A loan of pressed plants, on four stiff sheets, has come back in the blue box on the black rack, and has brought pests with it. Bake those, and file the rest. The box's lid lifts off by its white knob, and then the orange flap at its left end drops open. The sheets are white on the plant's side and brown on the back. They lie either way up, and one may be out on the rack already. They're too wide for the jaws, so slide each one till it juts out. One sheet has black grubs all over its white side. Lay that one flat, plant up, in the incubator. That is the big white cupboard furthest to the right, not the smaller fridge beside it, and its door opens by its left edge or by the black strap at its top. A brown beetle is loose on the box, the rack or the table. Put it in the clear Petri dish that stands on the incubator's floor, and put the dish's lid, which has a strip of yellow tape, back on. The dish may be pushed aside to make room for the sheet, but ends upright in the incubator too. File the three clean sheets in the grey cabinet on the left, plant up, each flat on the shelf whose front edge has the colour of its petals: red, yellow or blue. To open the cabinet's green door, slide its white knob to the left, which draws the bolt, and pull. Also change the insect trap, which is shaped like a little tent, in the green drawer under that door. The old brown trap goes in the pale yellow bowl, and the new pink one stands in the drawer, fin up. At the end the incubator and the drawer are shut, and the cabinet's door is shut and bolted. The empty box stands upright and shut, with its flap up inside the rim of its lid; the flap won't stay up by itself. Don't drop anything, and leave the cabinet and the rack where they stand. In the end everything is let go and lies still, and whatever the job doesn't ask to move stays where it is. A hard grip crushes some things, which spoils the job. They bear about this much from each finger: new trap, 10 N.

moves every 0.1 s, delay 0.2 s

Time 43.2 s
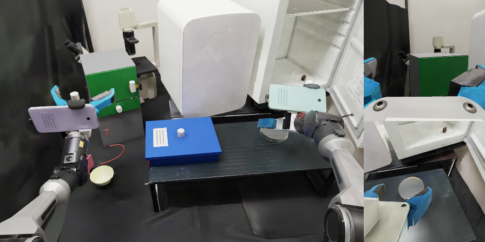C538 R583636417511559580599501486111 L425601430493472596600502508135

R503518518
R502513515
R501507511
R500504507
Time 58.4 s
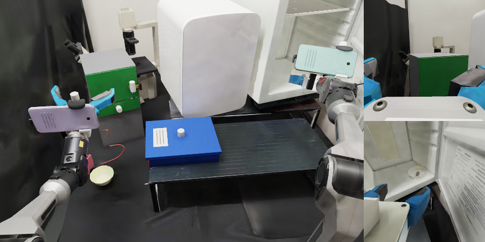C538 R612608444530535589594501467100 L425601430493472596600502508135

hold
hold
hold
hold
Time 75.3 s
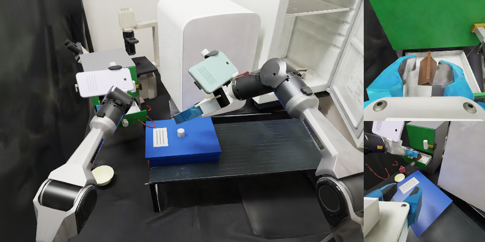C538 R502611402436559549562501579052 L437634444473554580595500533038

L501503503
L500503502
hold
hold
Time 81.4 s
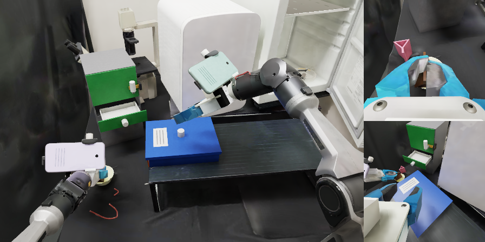C538 R502611402436559549562501579052 L428666402493554584600500508003

hold
hold
hold
L500500500500500500527
L500500500500500500527
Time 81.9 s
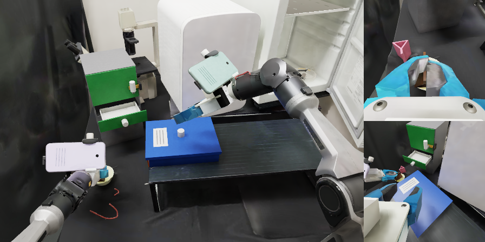C538 R502611402436559549562501579052 L428666402493554584600500508003

L499500500500500500515
hold
hold
hold
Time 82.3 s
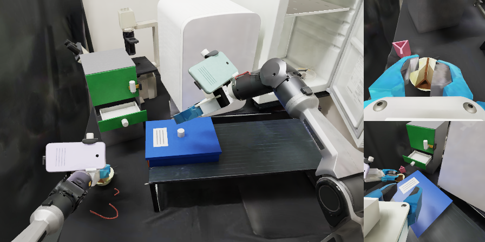C538 R502611402436559549562501579052 L428666402493553584600500508029

hold
L500487498
L501472495
L499465494501496495500
L497465493501492489500
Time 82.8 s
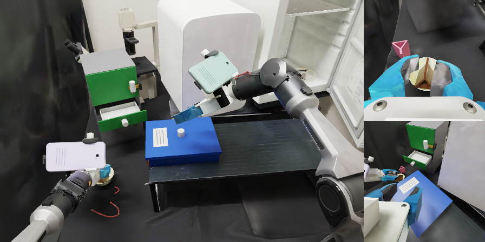C538 R502611402436559549562501579052 L428664402494554584600500507029

L495478495500483477500
L493489497500475467500
L491497498500468458500
L490503499500465455500
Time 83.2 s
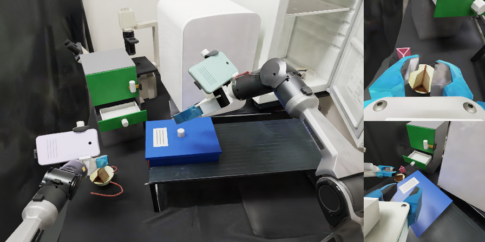C538 R502611402436559549562501579052 L428655401492554584596481521029

L491505500501464454500
L491505500501463454500
L491504501502462455500
L492503501502462455500
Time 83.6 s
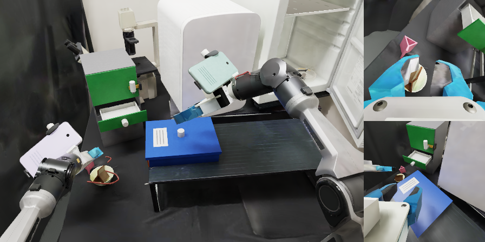C538 R502611402436559549562501579052 L425656402487560579560441554029

L492503501502461455500
L492502501502461456500
L492503501503459456500
L492503500503459457500
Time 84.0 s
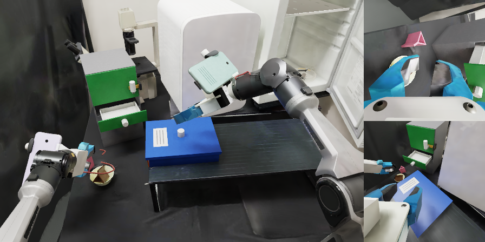C538 R502611402436559549562501579052 L422657403484566573501426567029

L492503500503458457500
L492502501502458458500
L492502501502457459500
L492502501502456460500
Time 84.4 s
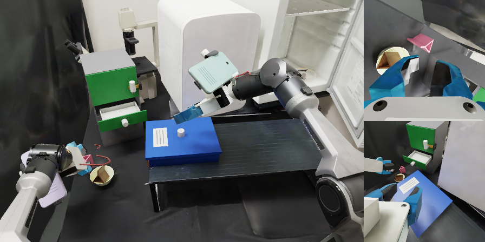C538 R502611402436559549562501579052 L419658404482573566440439551029

L493502501503455460500
L493502501503455461500
L493505500502458464500
L493507500502461468500
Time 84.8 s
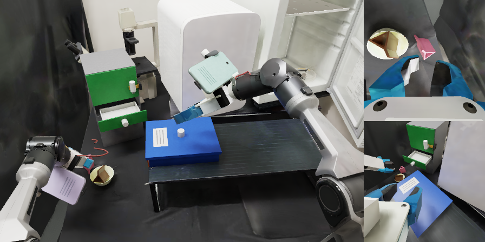C538 R502611402436559549562501579052 L416659405483579559405472510029

L496516499501473478500
L498524499500484487500
L500519499500493494500
L500510501500497497500
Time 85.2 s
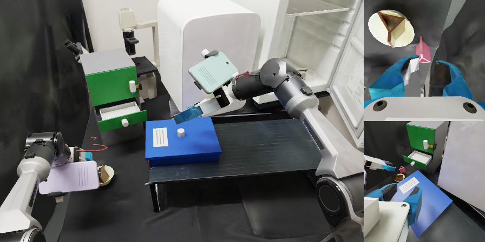C538 R502611402436559549562501579052 L414664405485583553403498476029

L500500502501498498500
L500497503502498499500
L500496503
L500496502
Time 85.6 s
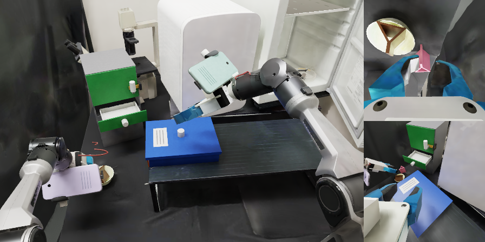C538 R502611402436559549562501579052 L414668404485584552403499475029

L501498501
hold
L501498500
hold
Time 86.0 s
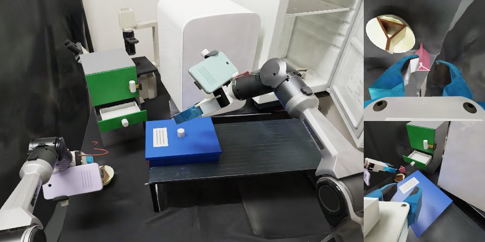C538 R502611402436559549562501579052 L414667405485583553404500473029

hold
hold
hold
hold
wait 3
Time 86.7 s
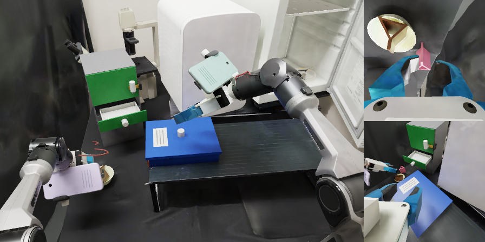C538 R502611402436559549562501579052 L414667405485583553404500473029

L499507504500499500493
L497513509500499500493
L496516511
L496518511499499500500
L496517509
L496515508
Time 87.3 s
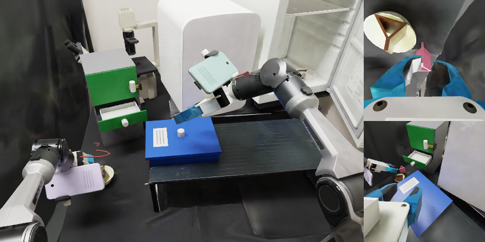C538 R502611402436559549562501579052 L414670408485583554404500472023

L498511506
L498508503
L499506501
L499505501
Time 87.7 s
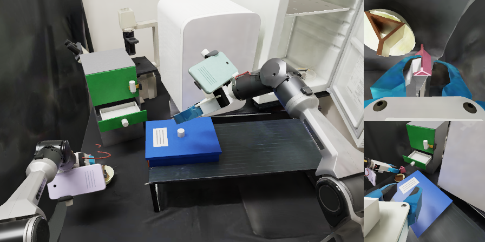C538 R502611402436559549562501579052 L413673409485583554404500472023

L499505501
L499505501
L499503501
hold
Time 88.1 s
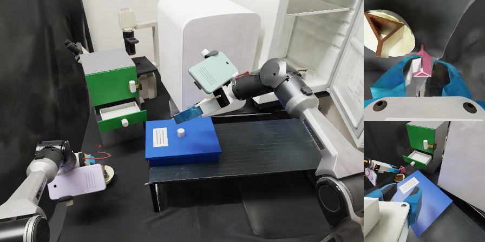C538 R502611402436559549562501579052 L413674409485583553404500472023

hold
hold
hold
hold
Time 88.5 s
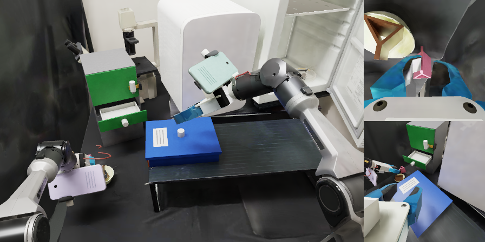C538 R502611402436559549562501579052 L413674409485584553404500472023

L499499500500500500486
L499499500500500500486
L499499500500500500494
hold
hold
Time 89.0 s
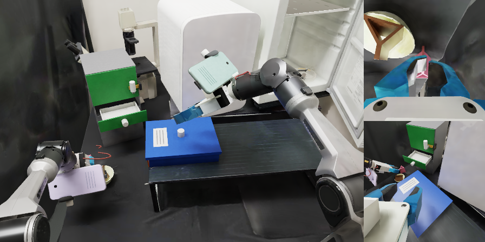C538 R502611402436559549562501579052 L413674410485583553404500472008

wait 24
L501503501500500500506
L501505502500500500506
L501504502
L501503502
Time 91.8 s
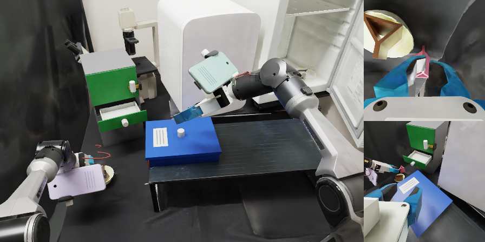C538 R502611402436559549562501579052 L413674410484584552404500472013

L501501502
L501501502
L501501502
L501501502
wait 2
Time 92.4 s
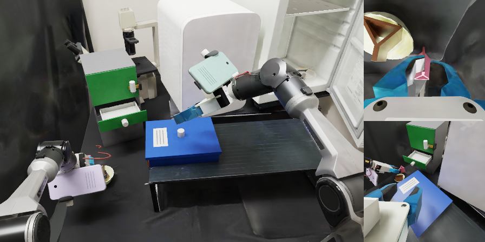C538 R502611402436559549562501579052 L413675410485584552404500472013

hold
hold
L501500500500500500493
L501500500500500500493
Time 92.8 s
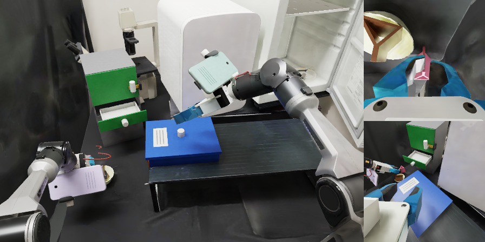C538 R502611402436559549562501579052 L413675410484583553404500472013

hold
hold
hold
hold
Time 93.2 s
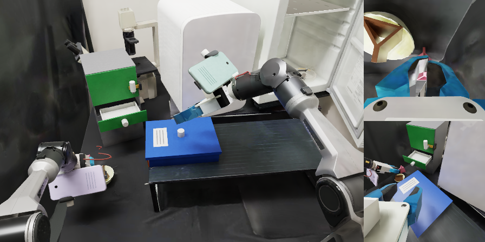C538 R502611402436559549562501579052 L413675410484584553404500472004

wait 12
L500492500
L500485499
L500478499
L501475498
L501481498
L501488498
L501494497
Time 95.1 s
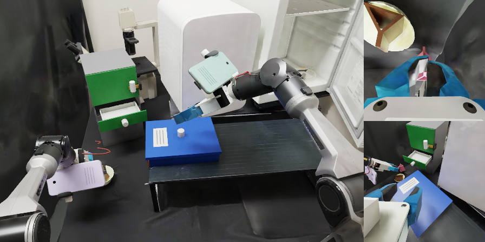C538 R502611402436559549562501579052 L413669411484583553404500471004

L501496497
L501495498
L501495498
L501496499
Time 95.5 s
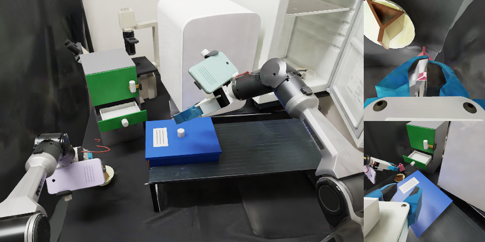C538 R502611402436559549562501579052 L413669410484584552404500471004

L501497500
L501498500
hold
hold
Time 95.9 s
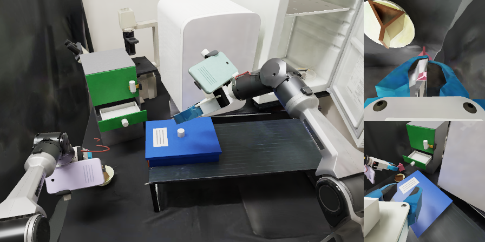C538 R502611402436559549562501579052 L413668410484584553404500472004

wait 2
L501487500500504503500
L501474500500508506500
L503468500499520517500
L505469499498531526500
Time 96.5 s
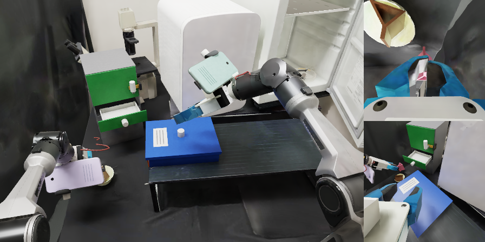C538 R502611402436559549562501579052 L413665410484583553403497475004

L505473499496537533500
L503475499495539536500
L503474499495539537500
L503473499495539537500
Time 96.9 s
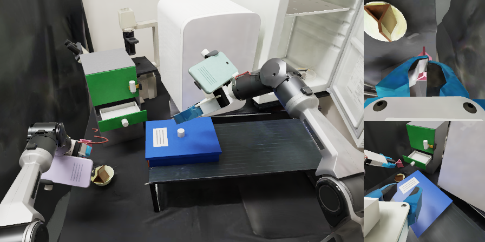C538 R502611402436559549562501579052 L415654410482579559406469512004

L503473499494538538500
L503473499494537539500
L503473499494536540500
L502473499494535540500
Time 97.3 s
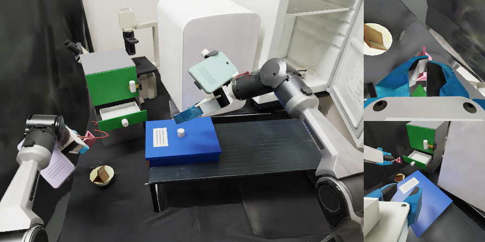C538 R502611402436559549562501579052 L417644411479573565440438550004

L502473499494534540500
L502473499493534540500
L502473500493533541500
L502474500492533542500
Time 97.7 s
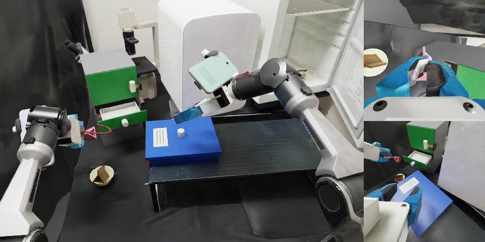C538 R502611402436559549562501579052 L419635411478566571496426567004

L502475499492532543500
L502475499492531543500
L503477503492529541500
L505478506492527539500
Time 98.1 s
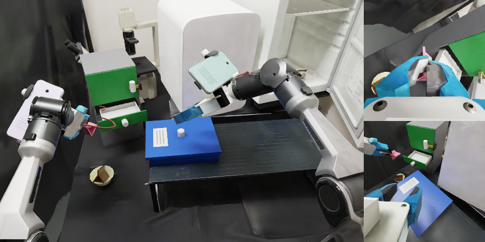C538 R502611402436559549562501579052 L421626411478561576553442562004

L511485516492522534500
L517494525492518529500
L524504535493512522500
L527509540494509518500
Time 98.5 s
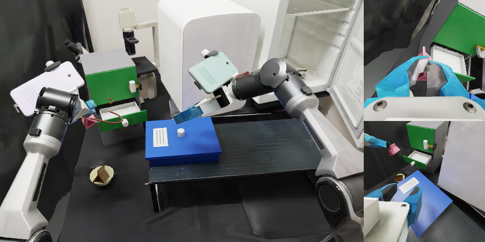C538 R502611402436559549562501579052 L426617415479556580586472543004

L529509543496506515500
L529509544497505514500
L529507544499503514500
L529507544500503514500
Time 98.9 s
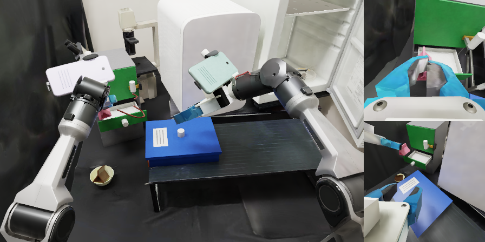C538 R502611402436559549562501579052 L438619429478555580593488534004

L517506529500501510500
L505505514500500506500
L496504504499499504500
L493501501500498503500
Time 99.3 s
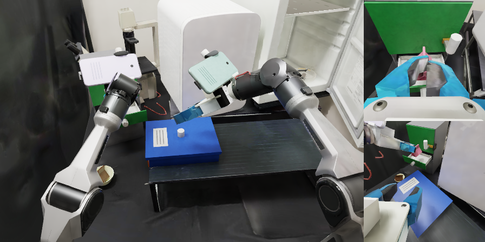C538 R502611402436559549562501579052 L447621439476552582595497530004

L492501501500498503500
L493503501
L496504501
L498504501
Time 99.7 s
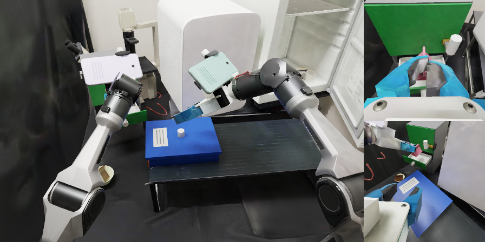C538 R502611402436559549562501579052 L446619439474551582595498531004

L500504501
L500503501
L501502501
hold
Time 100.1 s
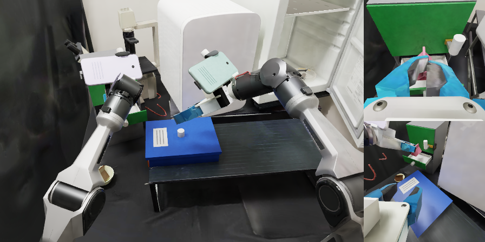C538 R502611402436559549562501579052 L445620440473552581595500531004

hold
hold
hold
L500508502499500499500
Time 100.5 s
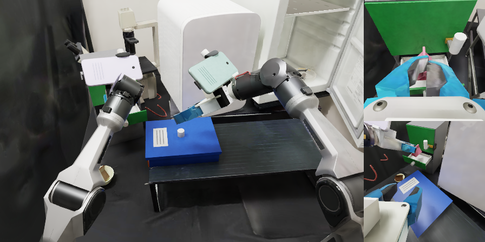C538 R502611402436559549562501579052 L445621440473552581595500532004

L500518505
L499526507498500499500
L499526508498500499500
L498517506
L497512506
L497510504
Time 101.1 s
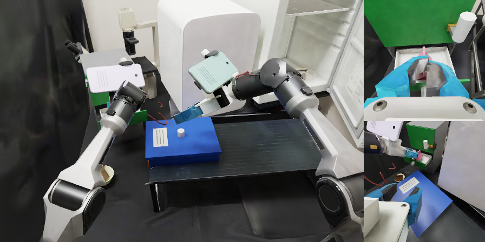C538 R502611402436559549562501579052 L446631441473555579595501532004

L497506503
L498500501
L498500501
L498500500
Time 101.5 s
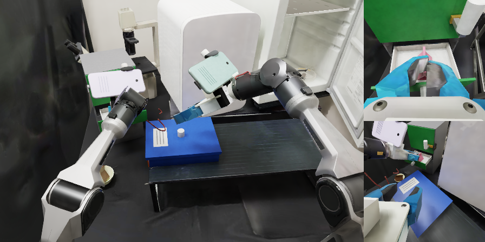C538 R502611402436559549562501579052 L446635442473555579595501532004

hold
L498499500
L498499500
hold
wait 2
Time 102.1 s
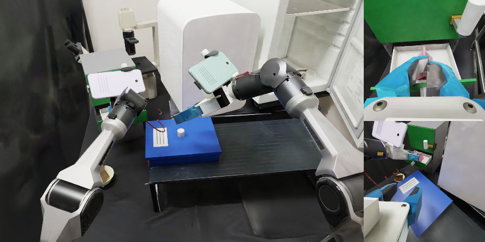C538 R502611402436559549562501579052 L445635442473554580595500532004

hold
hold
hold
hold
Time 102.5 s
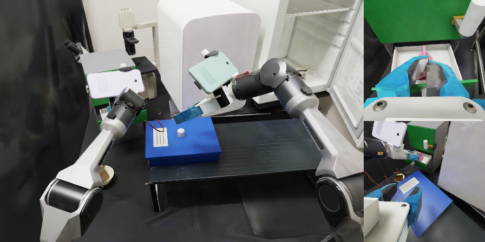C538 R502611402436559549562501579052 L445635442473554579595500532004

L501500499500500500521
L501500500500500500521
L501500500500500500510
hold
hold
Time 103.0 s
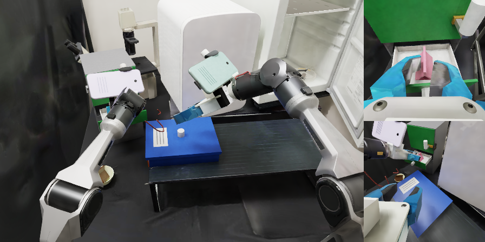C538 R502611402436559549562501579052 L445635442473554579595500532024

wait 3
L500489497
L501479495
L500479489501500501500
L499486483501501502500
L498500471503503503500
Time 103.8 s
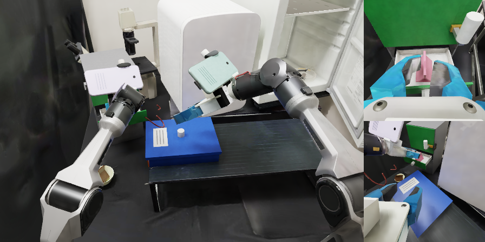C538 R502611402436559549562501579052 L444628441473553581594498533024

L496505464506504504500
L497507464509505504500
L498507468510506503500
L501514481508505502500
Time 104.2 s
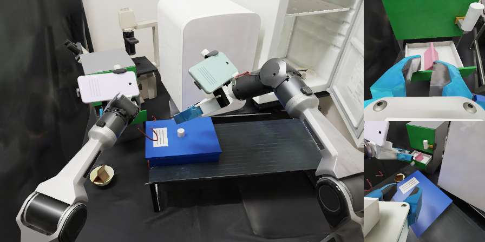C538 R502611402436559549562501579052 L442631429474550583595501530024

L503522493505503501500
L503522504503502501500
L502518509
L498508515
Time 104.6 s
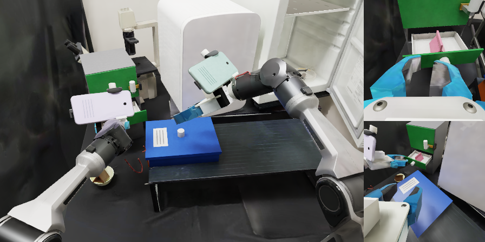C538 R502611402436559549562501579052 L441637424476544586596499528024

L494504520
L488503527
L485500533
L483500537
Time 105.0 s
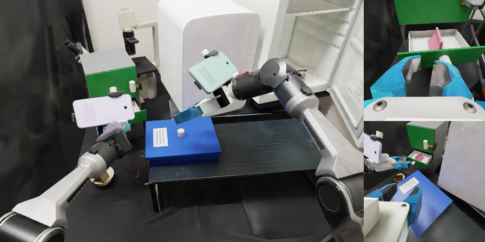C538 R502611402436559549562501579052 L440639429477543587596498527024

L482500539
L483500537
L485500534
L489500526
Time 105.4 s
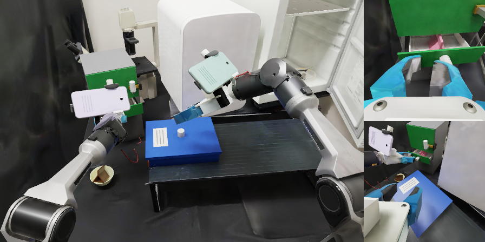C538 R502611402436559549562501579052 L434639441476543587596498527024

L491500520
L495501512
L498501507
L499501504
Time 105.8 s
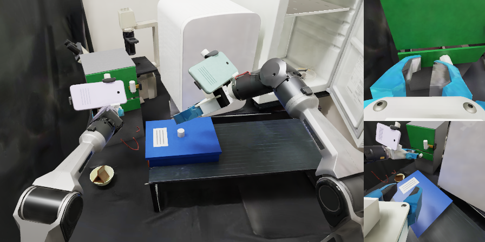C538 R502611402436559549562501579052 L431639448477543587596499527024

L499501504
L499501504
L499501504
L499501504
L499501504
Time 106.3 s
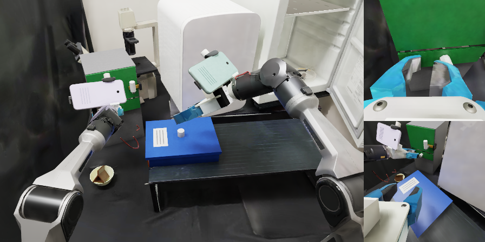C538 R502611402436559549562501579052 L431639448477544587596499527024

L507497490501501502518
L514493477501501502518
L525479475501502501509
L541465480502503500500
